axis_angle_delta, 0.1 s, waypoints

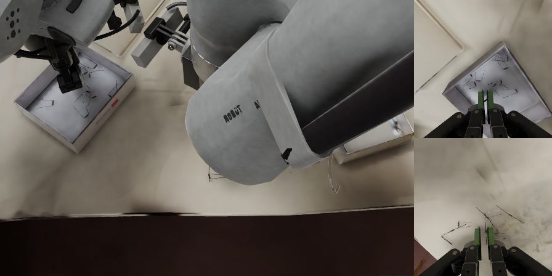R 277 -17 28, -1 2 -100, 86 -52 -2, 12. L 351 197 32, 0 0 -100, -95 -32 0, 7. Camera -14 2 689, 38 1 -93, -1 -100 -2

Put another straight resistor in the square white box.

right position: 0.2 0.0 -1.2; rotation: -0.95 -0.31 0.07 0.8; gripper: 1.2
left position: 0.2 0.4 0.0; rotation: -0.06 -0.05 -1.00 1.8; gripper: 0.0
